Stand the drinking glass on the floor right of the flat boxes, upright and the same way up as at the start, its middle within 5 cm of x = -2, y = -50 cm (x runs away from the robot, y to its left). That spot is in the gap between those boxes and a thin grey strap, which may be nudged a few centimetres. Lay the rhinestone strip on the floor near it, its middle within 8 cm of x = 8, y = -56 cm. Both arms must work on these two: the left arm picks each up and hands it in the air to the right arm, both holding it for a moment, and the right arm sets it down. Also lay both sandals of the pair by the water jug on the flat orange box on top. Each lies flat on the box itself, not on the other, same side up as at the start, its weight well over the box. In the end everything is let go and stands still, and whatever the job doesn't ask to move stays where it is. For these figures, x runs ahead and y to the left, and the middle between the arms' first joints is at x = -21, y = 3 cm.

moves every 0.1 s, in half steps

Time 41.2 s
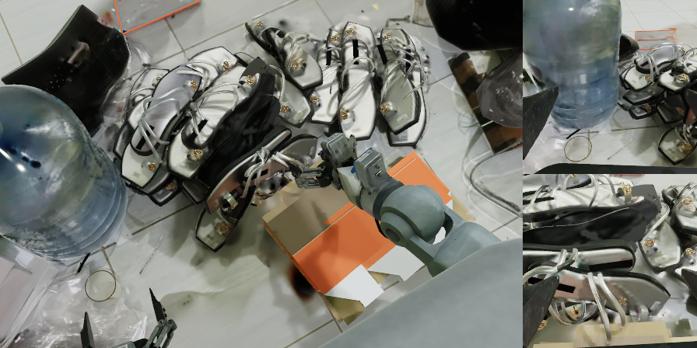C571 R521743349448558563578501563102e624687238 L445708270464529589593501537102e507652127

L492516498498496499500e502510505
L469556494495488497500e504534518
L444610490489478494500e507568538
L429654488485470490500e506592556
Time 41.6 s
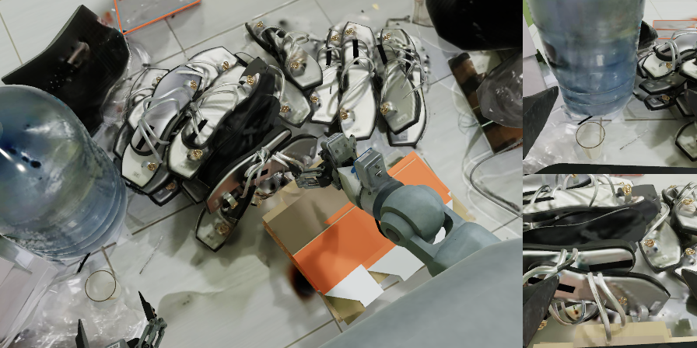C571 R521743349448558563578501563102e624687238 L437723268455534582588501548102e508660132

L430680494484466487500e503604573
L441688504483466486500e498608586
L459680516482470483500e496600591
L477654526485478485500e493584587
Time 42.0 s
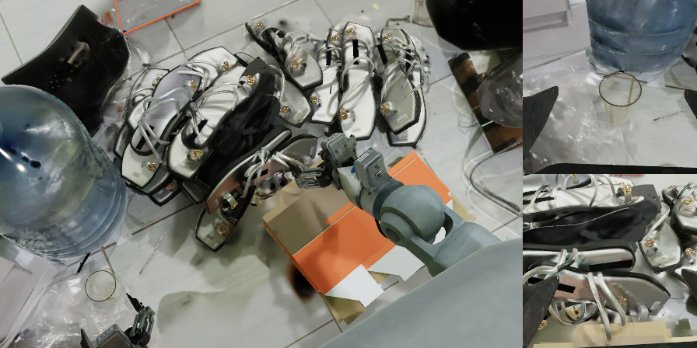C571 R521743349448558563578501563102e624687238 L425758269442548565575500566102e508680148

L489618528488484489500e492562573
L497574519490490492500e493538546
L501530510e497514519
L501508503
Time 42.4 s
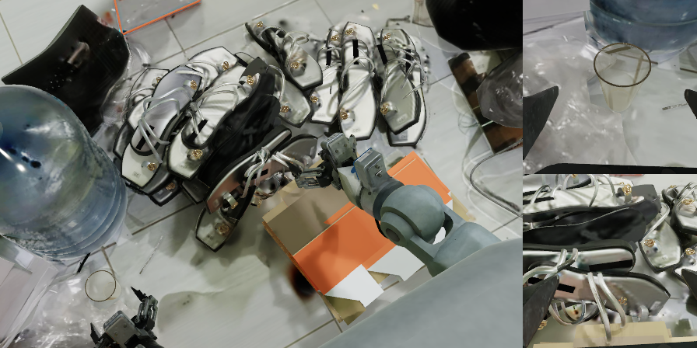C571 R521743349448558563578501563102e624687238 L424771272440554559571500571102e507687157

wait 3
L498500504e499502502
L495500509503494499500e495508509
L489498519506488501500e490514518
L486496529507484504500e486522526
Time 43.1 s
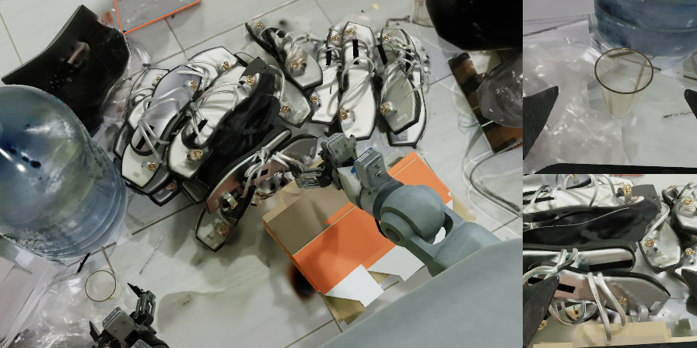C571 R521743349448558563578501563102e624687238 L422770274436552556566499575102e506689159

L483498534507478504500e481526535
L486498538506474501500e476530544
L489500537507472499500e473532549
L491498536506470501500e471532553
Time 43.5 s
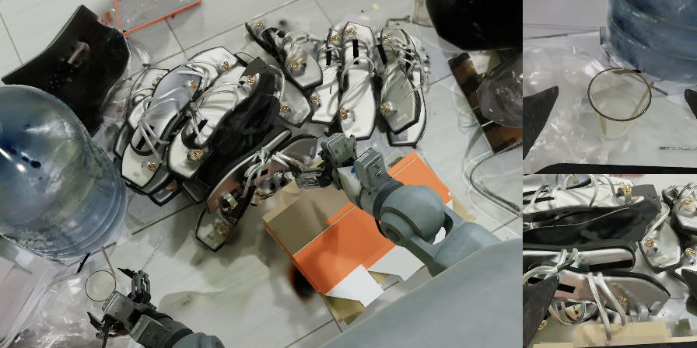C571 R521743349448558563578501563102e624687238 L418770281423549541545496589102e500696170

L497504530504470500500e468532558
L505504528504470497500e467528560
L508506518499468497500e466526561
L512504516499470497500e467524564
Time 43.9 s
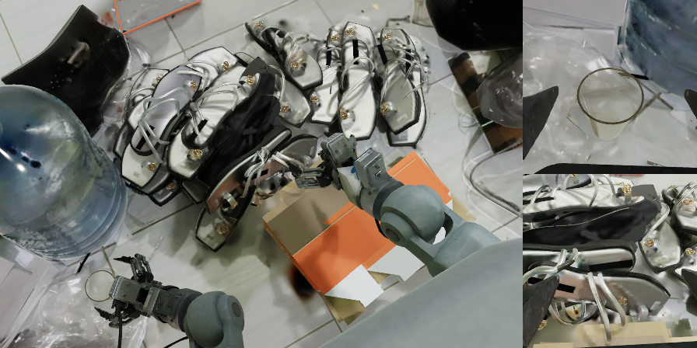C571 R521743349448558563578501563102e624687238 L419771283417550524525495597102e494701180

L517506511497472496500e466520561
L520506502496472495500e468516558
L520502502495476497500e470512554
L519502499495480497500e475508546
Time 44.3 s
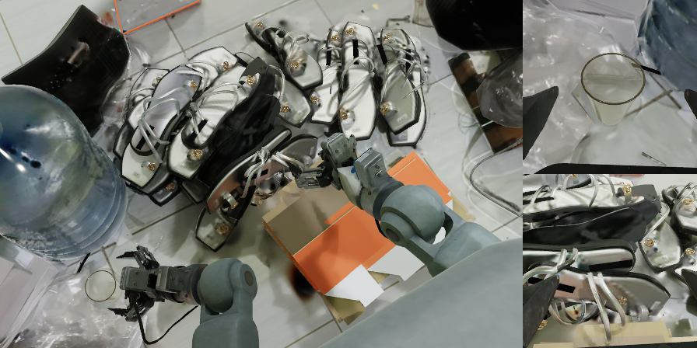C571 R521743349448558563578501563102e624687238 L423772282416553505505498600102e488704191

L517502498496484498500e480506537
L513500498498488499500e485504528
L507500499498494499500e490502518
Le495500509
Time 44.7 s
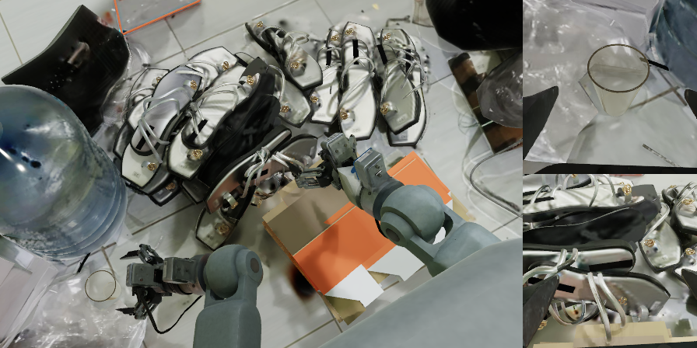C571 R521743349448558563578501563102e624687238 L425773282416554498498500600102e486705196

hold
hold
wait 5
L500500500500500500470
L500500500500500500470
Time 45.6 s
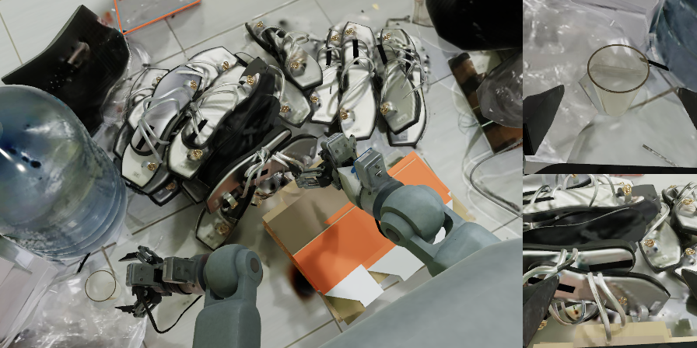C571 R521743349448558563578501563102e624687238 L425773282416554498498500600086e485705196

L500500500500500500479
L500500500500500500494
hold
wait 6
L487520502500498500500e494502515
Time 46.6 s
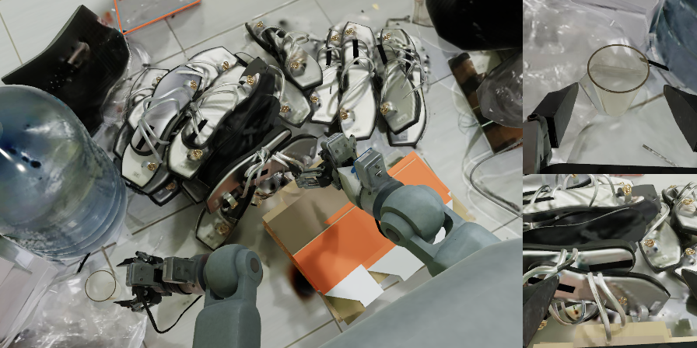C571 R521743349448558563578501563102e624687238 L425773282416554498497500600073e485705197

L460564503500492500500e480502541
L434590496499488502500e469502561
L440572490496488503500e474500552
L471534491496494500500e488500525
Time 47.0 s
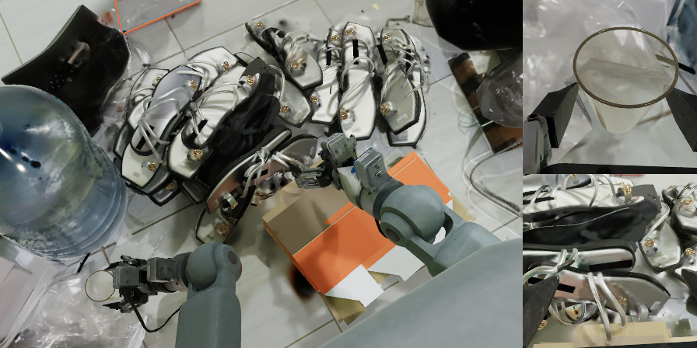C571 R521743349448558563578501563102e624687238 L414787281416554492490500600073e480705206

L496508500
L504502502
L504502500
L504502500
L504502502
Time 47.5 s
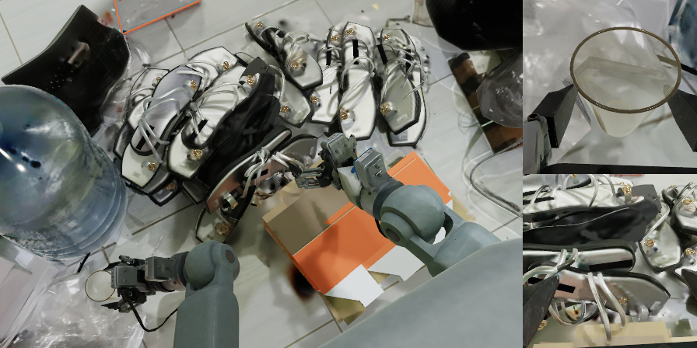C571 R521743349448558563578501563102e624687238 L414787281416554491490500600072e480705206

L504502502
hold
hold
hold
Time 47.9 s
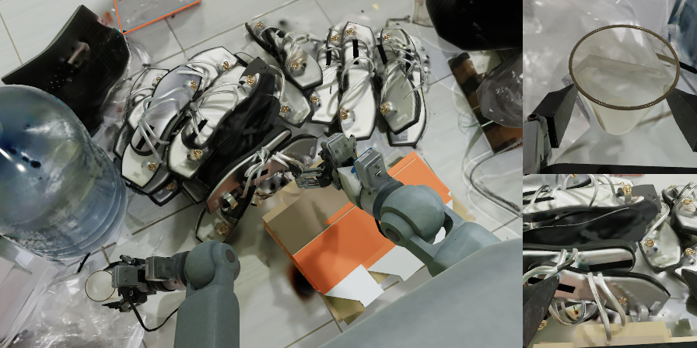C571 R521743349448558563578501563102e624687238 L414787281416554492490500600072e480705206

L501500498500500500467
L501500498500500500467
L500500500500500500477
L499500502502500501485
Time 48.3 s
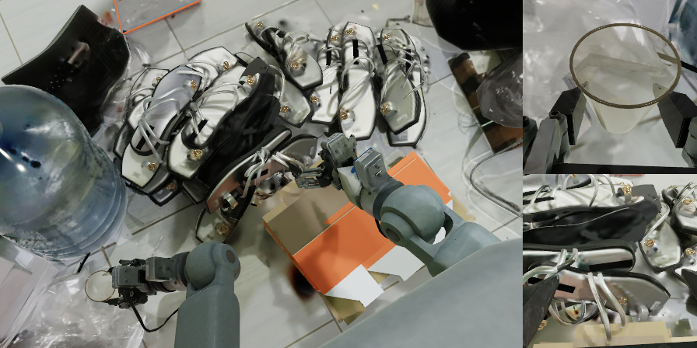C571 R521743349448558563578501563102e624687238 L414787281416554492490500600056e480705206

L499500502502500501485
L500500500500500500485
L511452509
L523406517
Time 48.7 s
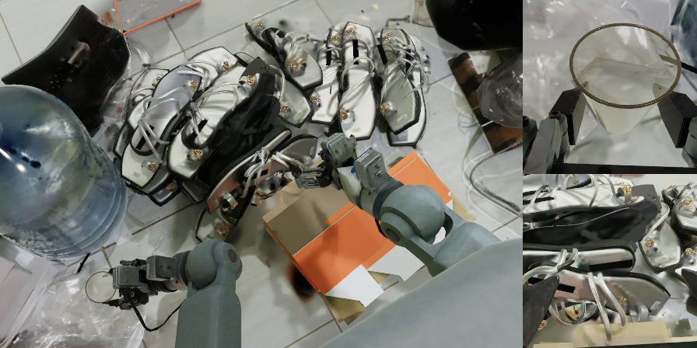C571 R521743349448558563578501563102e624687238 L416782281417555490490502599056e481705205

L513424526
L501470514
L496498498
hold
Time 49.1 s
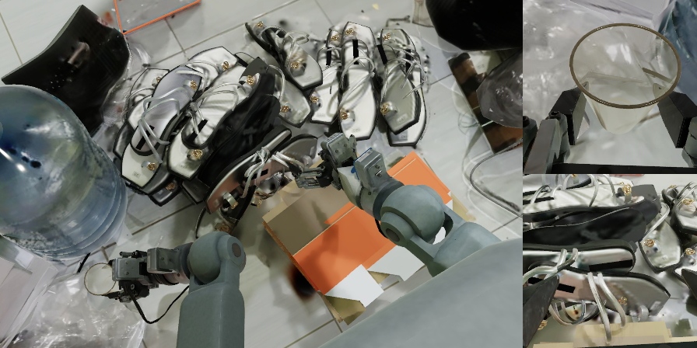C571 R521743349448558563578501563102e624687238 L417776283417555492490500600056e481705203

hold
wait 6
R498492483500486496500
R496484466500470491500
R496476461501466489500
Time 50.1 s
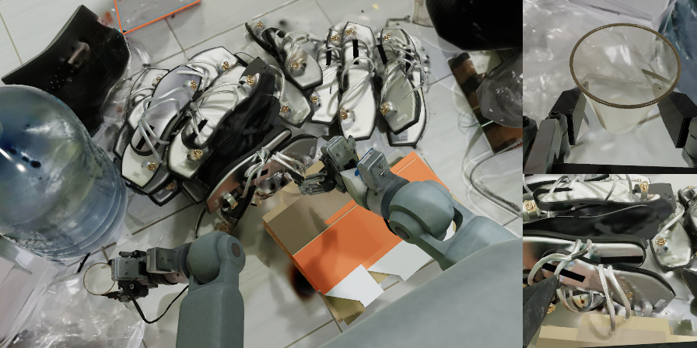C571 R520741344443560555568498573102e631683243 L417776284416554492490500600056e481705204

R497476464501466489500
R496476461501466489500e563446569
R498476462502466488500e561442577
R492476457501464489495
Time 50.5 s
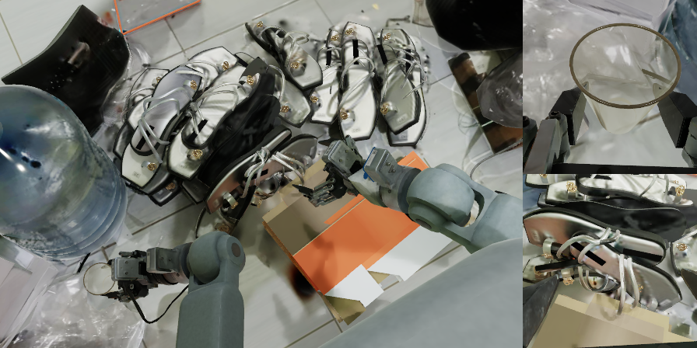C571 R520737336436565540548493587101e642672256 L417776284416554492490500600056e481705204

R491476458501464489495
R494478460501466489495
R494476460501466489500e528440577
R494478460501464489500e524438581
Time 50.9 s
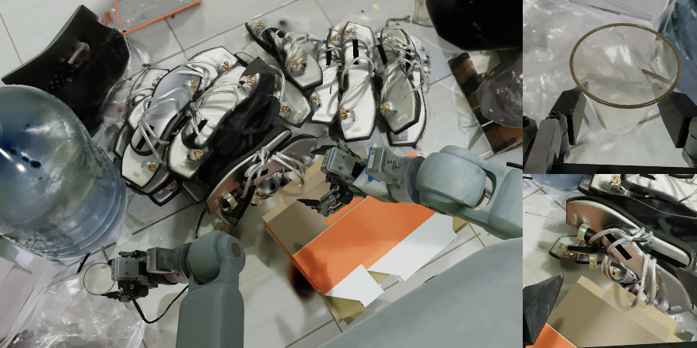C571 R519733328433571524524490597096e648662270 L417776284416554492490500600056e481705204

R493476459501464489500
R493478459501466489500
R494476460501464489500
R496478461501464489500e497454567
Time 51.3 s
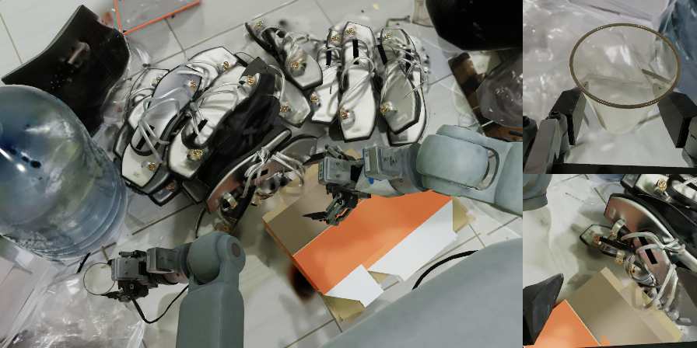C571 R518729319435576507497489599096e650653282 L417776284416554492490500600056e481705204

R495478463501466489500e493460562
R495478459501466489495
R494476460501466489495
R494476460501466489495
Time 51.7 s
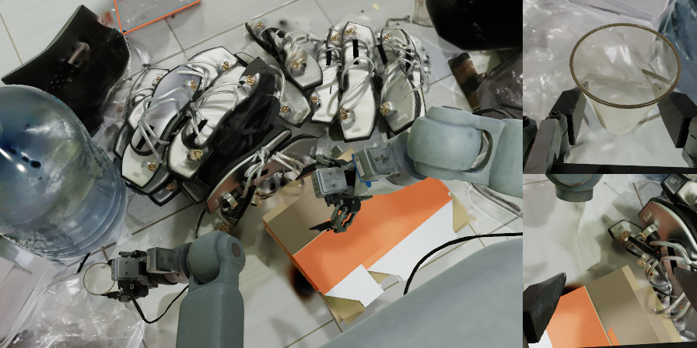C571 R518725311442581491472490595092e647649293 L417776284416554492490500600056e481705204

R492476464501466489500
R492476461500464491500
R491476463502464492500e468512542
R493478462501466489500
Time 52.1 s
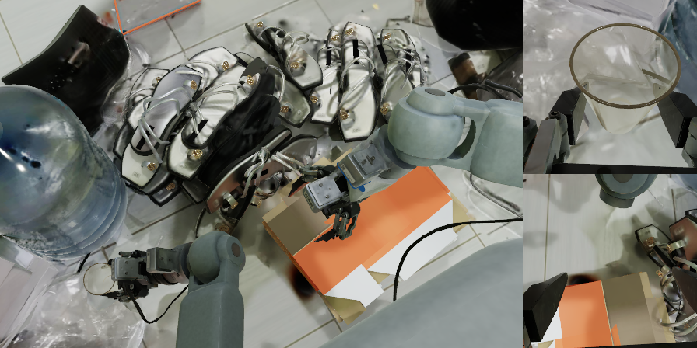C571 R517720303453586478447493585090e641651300 L417776284416554492490500600056e481705204

R493476462501466489500
R492484477500480496500
R494488481502484496500
R500488475501478494500
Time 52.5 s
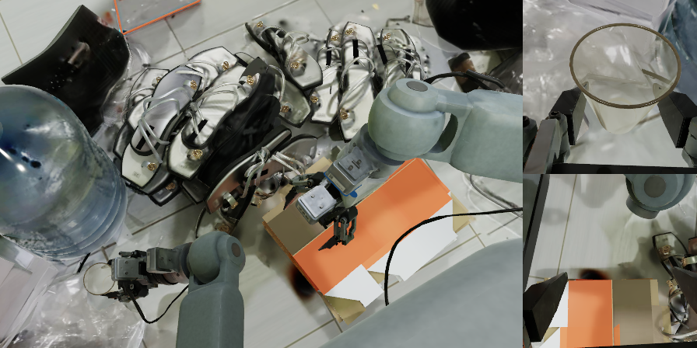C571 R517717297462588471434496575090e635654307 L417776284416554492490500600056e481705204

R494484474500478496500
R495492488499488497500e483488527
R498496492499490497495e486482526
R502496492502490496495
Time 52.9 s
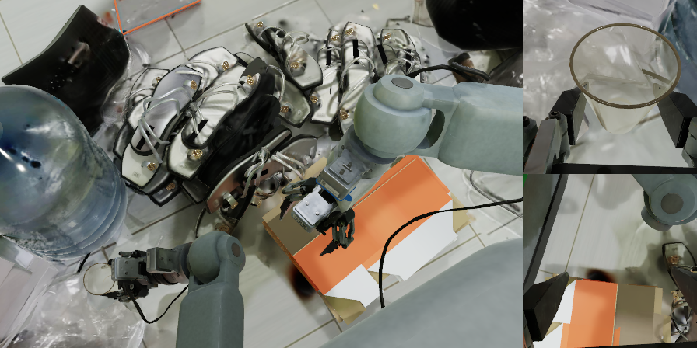C571 R516715294467589467426498568087e631654312 L417776284416554492490500600056e481705204

R498494487502488496500
R499492486500488496500
R498492487500488496500e479480530
R499494490500490496500e483472532
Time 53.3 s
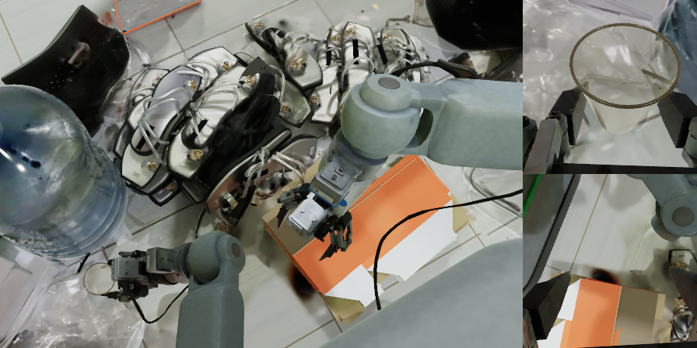C571 R516714291473590465421500561085e627653316 L417776284416554492490500600056e481705204

hold
hold
hold
hold
L501498503500502500490e503500495
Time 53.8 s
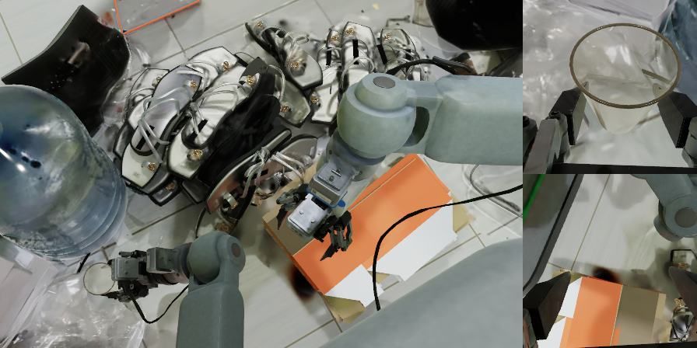C571 R516714291474590465420500560085e626651318 L417776284416554492490500600056e481705203

L502494508502510501490e509500484
L506490519505518503490e518500467
L511486522507526504490e528498454
L517478528507534504490e535494440
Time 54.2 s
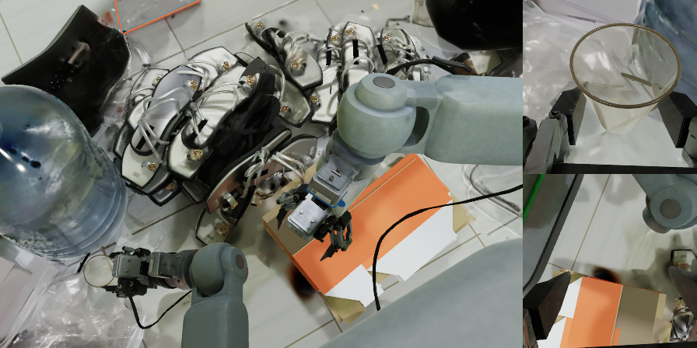C571 R516714291474590465420501560085e626651318 L418773289415551508507496600056e485704196

L526470528508538502490e541490429
L531462526508540502490e545484422
L538454523507544504490e548478417
L547450514504546505490e553470413
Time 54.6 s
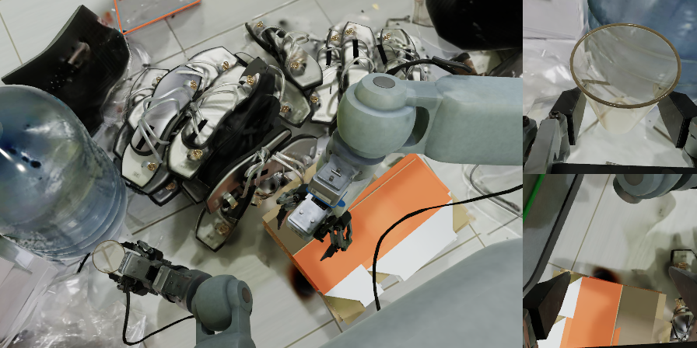C571 R516714291474590465420501560085e626651318 L425764296420547538539493592056e493701181

L554448505503546504490e553464413
L559448496499544502490e552458414
L562450486497544501490e550452418
L564452478496540500490e545448422
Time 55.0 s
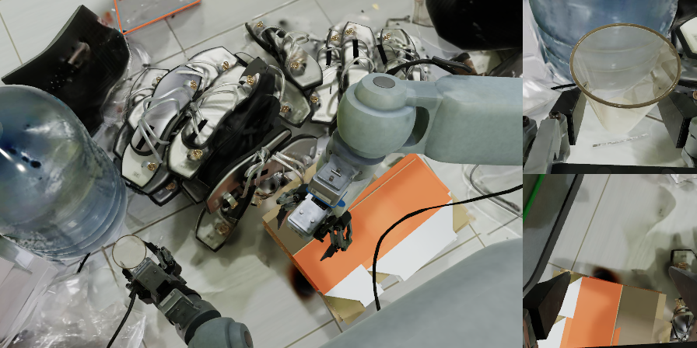C571 R516714291474590465420501560085e626651318 L438755296437547562569496573056e503692164

L561460468492536498490e541446429
L557464467492534498490e535448440
L547468464491528500490e531452448
L539476467492522498490e525458459
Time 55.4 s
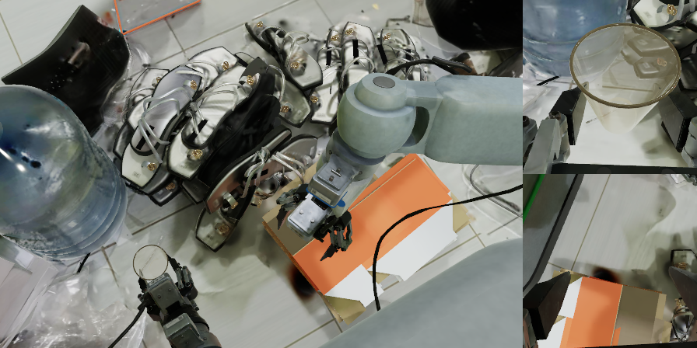C571 R516714291474590465420501560085e626651318 L450750289454552572584500554056e509683152

L530482475495514497490e518468471
L514488483496508498490e511480483
L507492492e507490492
L499494497
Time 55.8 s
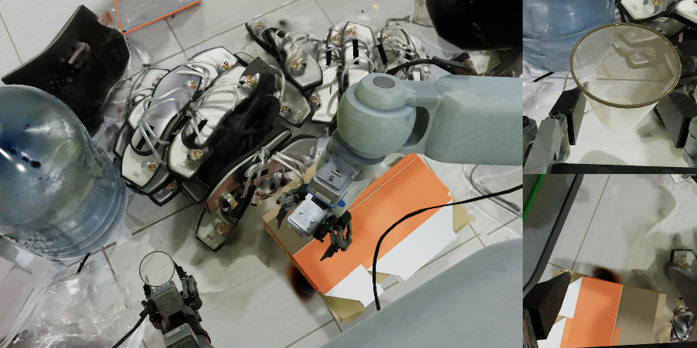C571 R516714291474590465420501560085e626651318 L453748286459554573587500549056e511679149

hold
hold
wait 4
L505498503e502500501
L519490515502508501490e502500501
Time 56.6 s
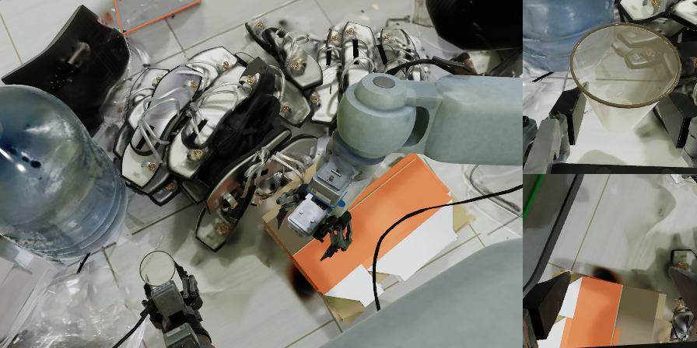C571 R516714291474590465420501560085e626651318 L454747287460554574588500548056e512679149

L540480531506520501490e502500501
L560470540508530502490e500500500
L575466541508536502490e500500500
L590462540506542501490e500500500
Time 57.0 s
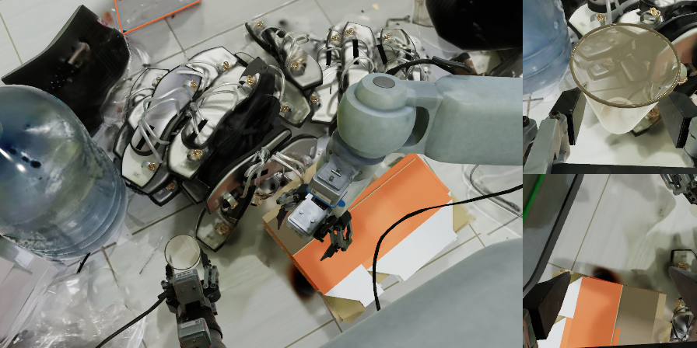C571 R516714291474590465420501560085e626651318 L468742295478550584597499526056e512679149

L603462534505546503490e500500500
L611466522504550502490e500500500
L616472509502550501490e500500500
L608478495499548502490e498500499
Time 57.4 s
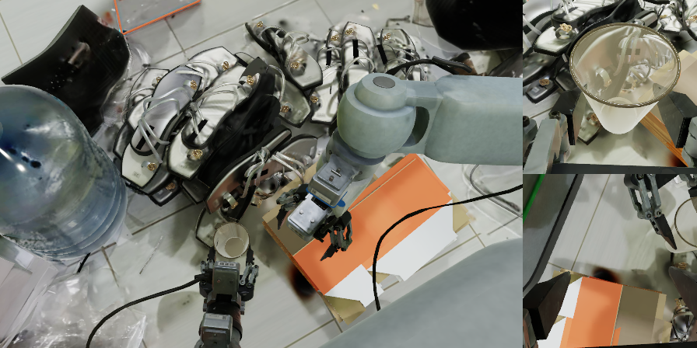C571 R516714291474590465420501560085e626651318 L492736298510549587599500489055e512679149

L604484482497546501490e498500499
L592490473496542503490e498500499
L579494468495538502490e498500499
L563496468495532502490e498500499
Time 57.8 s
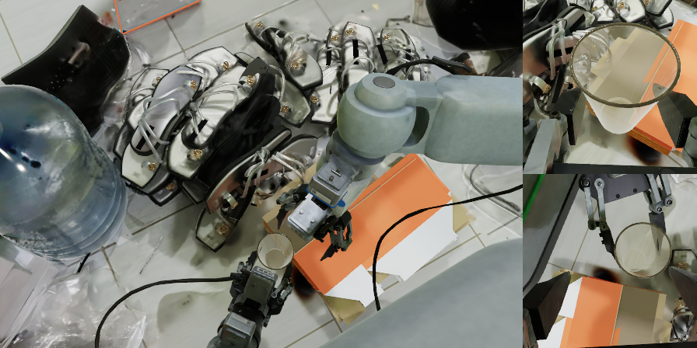C571 R516714291474590465420501560085e626651318 L511735291534553578592500460055e512679149

L541498475496522503490e498500499
L524498486497512501490e498500499
L512498495e498500499
L504498500
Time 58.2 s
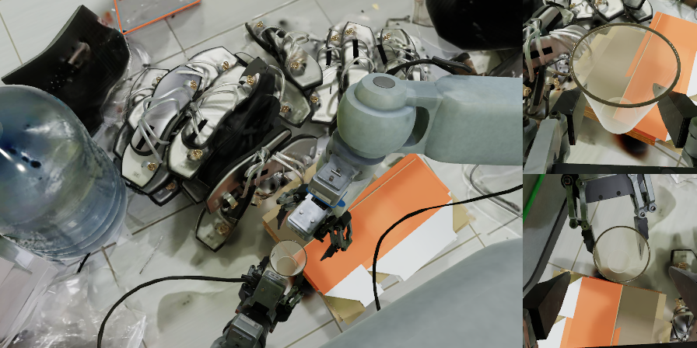C571 R516714291474590465420501560085e625652318 L515734289540554574588499453055e512679149

hold
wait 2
R489530491e492516498
R469582474e473546494
R469594460e468554492
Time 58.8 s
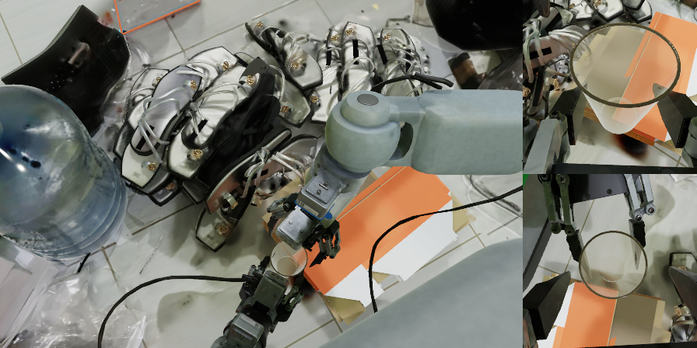C571 R512723288474590465420500560085e622656318 L515734289540554574588499453055e512679149

R489552471e486528492
R499514493
R500502504
hold
hold
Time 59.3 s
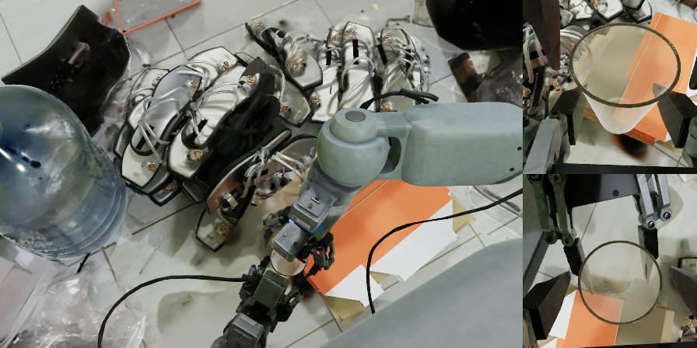C571 R511727286474590464420501560085e620659317 L515734289540554574588499453055e512679149

R499500502502500501465
R500500500502500501465
R501500498500500500475
R500500500500500500487
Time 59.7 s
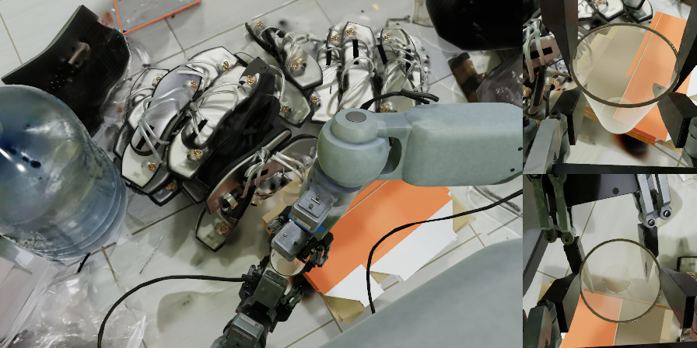C571 R511728286474590465420500560064e621659317 L515734289540554574588500453055e512679149

R500500500500500500487
R500500500500500500487
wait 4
L501500498500502500537
L501500498500502500537
L497502501502500501529
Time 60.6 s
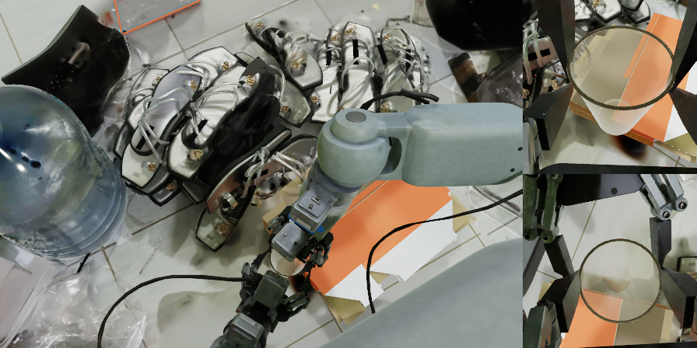C571 R511728286474590465420500560064e621659317 L516734289541554574588500452085e512679149

L496504500502498501511
L497506496
L500504496
hold
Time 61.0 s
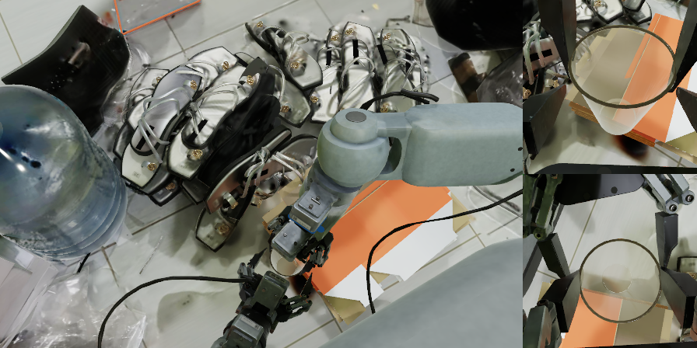C571 R511728286474590465420500560064e621659317 L515734288540554574588500453091e512679148

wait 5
R505504503e505496498
R519516515496500498490e516488495
R544536531494502494490e529476493
R568554551494506490490e542462489
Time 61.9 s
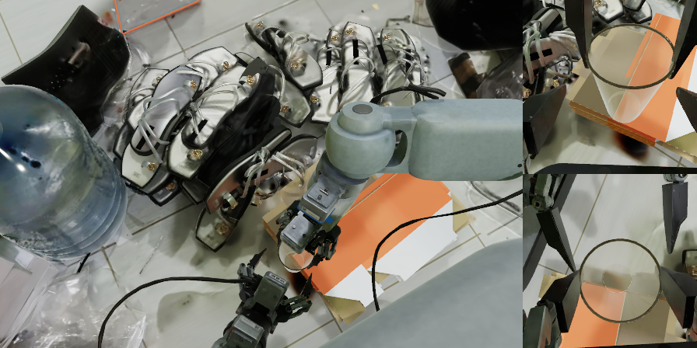C571 R517732290476590463420503560064e625655316 L515734288540554574588500453091e512678148

R592562562492510489490e552452485
R609564571491512491490e558442477
R632566584491516491490e560432474
R650558589490522492490e560424469
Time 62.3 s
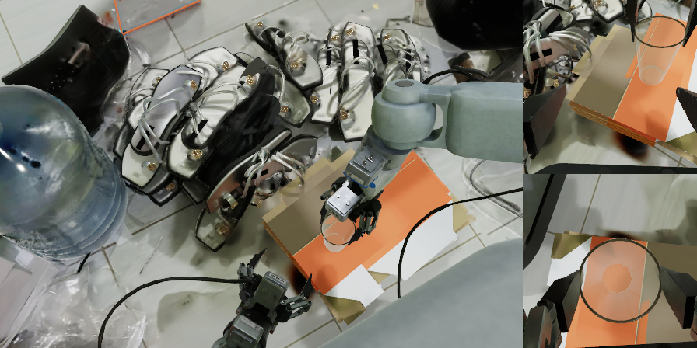C571 R540744305476588459426510566064e637642311 L515734288540554574588500453091e512678148

R665546593494526494490e559418464
R678532596497528496490e554416459
R683516594501530498490e545416459
R684498592505530498490e539416458
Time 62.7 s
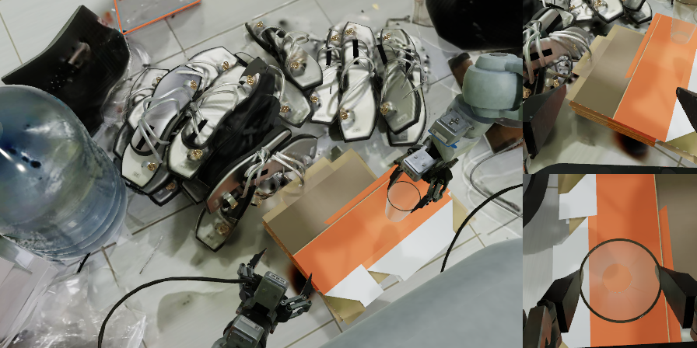C571 R574748323468587463439511579064e647625303 L515734288540554574588500453091e512678148

R681482586507530499490e532420458
R667468578511528501490e525426459
R651460570513524501490e518434462
R626458553512520500490e513446468
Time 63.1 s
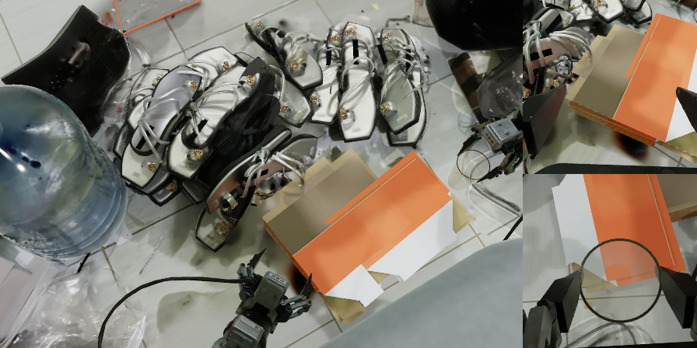C571 R606741338461589476454504589064e652611295 L515734288540554574588500453091e512678148

R592464539510514499490e508460477
R554478523507508499490e503476486
R523492508e501492494
R504500500
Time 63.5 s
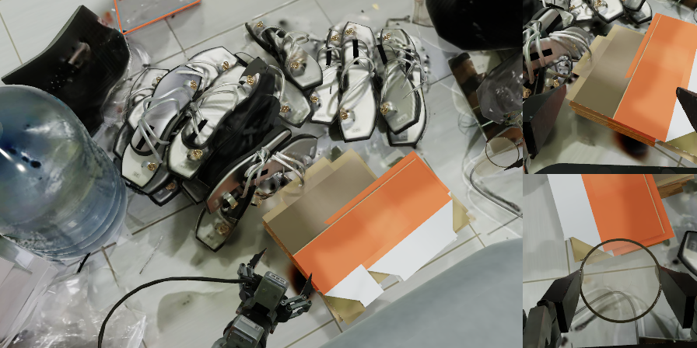C571 R616737342461590482458500591064e653606292 L515734288540554574588500453091e512678148

hold
hold
hold
R502518505e497514510
R502566513499502502490e490548531
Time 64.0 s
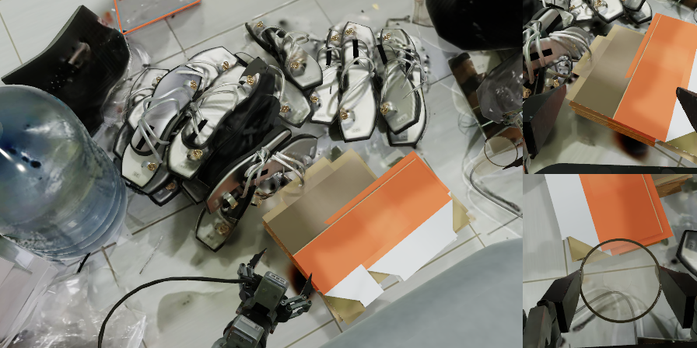C571 R615741343460590482459500591064e652610294 L515734288540554574588500453091e512678148

R507624513e479588550
R511664504e466614557
R512668495e459620550
R510646485e460604535
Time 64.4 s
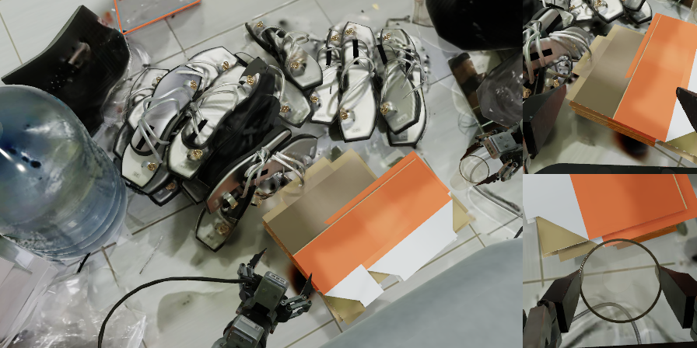C571 R614772343459589482459500591064e646630304 L515734288540554574588500453091e512678148

R510594485e472566519
R513538493e490526506
R511506501
R506500501
